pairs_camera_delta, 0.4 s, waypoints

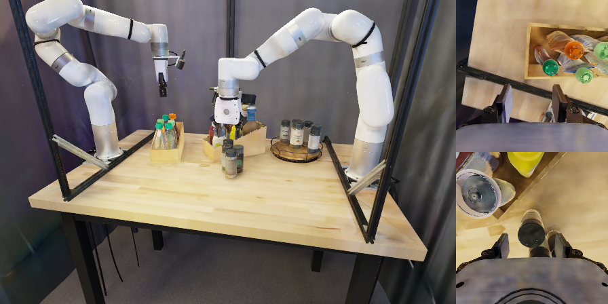R 1 -64 1097, -1 92 39, 94 14 -31, 67. L -310 -281 1290, 0 92 39, 14 38 -91, 49. Camera 502, 0 -92 -39

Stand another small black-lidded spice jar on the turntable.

R: position x=+1 y=+19 z=+8 rotation rx=-0.2 ry=+0.6 rz=-0.1 grip=+1 | L: position x=+0 y=+0 z=+0 rotation rx=+0.1 ry=+0.0 rz=+0.0 grip=+1
